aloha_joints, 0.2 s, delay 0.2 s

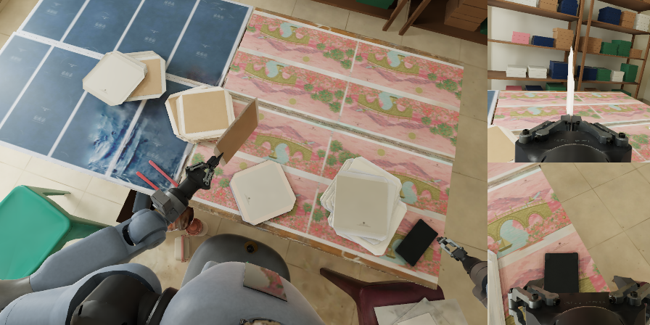R joints -131 19 83 104 108 -40 31, 343 -607 126, 38 -19 -91, -45 -89 0, 102. L joints 115 -33 -34 -135 -42 -13 -15, 379 194 249, 92 -35 -17, -34 -93 9, 2. Camera 163 57 994, 27 8 -96, 31 -95 1
[2.011, -0.570, -0.594, -2.358, -0.738, -0.221, -0.253, 0.02, -2.293, 0.336, 1.452, 1.811, 1.888, -0.703, 0.542, 0.99]

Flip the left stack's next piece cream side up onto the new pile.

[2.075, -0.509, -0.607, -2.348, -0.458, -0.230, -0.230, 0.00, -2.293, 0.336, 1.452, 1.811, 1.888, -0.703, 0.542, 1.00]
